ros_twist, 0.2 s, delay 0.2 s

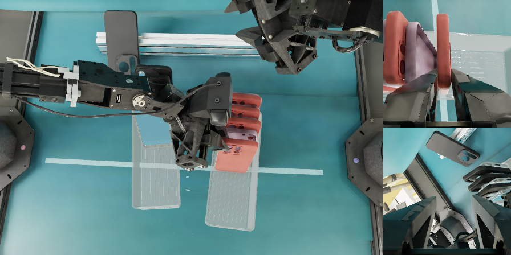R 130 -83 364, 46 48 -75, -56 -50 -66, 34. L -2 -75 156, -20 -68 -71, -98 9 19, 10. Camera -158 -31 790, 28 3 -96, 4 -100 -2

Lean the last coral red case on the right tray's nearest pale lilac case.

right_twist: {linear: {x: 0.001, y: -0.001, z: 0.002}, angular: {x: 0.00, y: -0.01, z: 0.03}}
right_gripper: {position: 0.034}
left_twist: {linear: {x: 0.000, y: 0.000, z: -0.013}, angular: {x: 0.00, y: 0.00, z: 0.00}}
left_gripper: {position: 0.000}
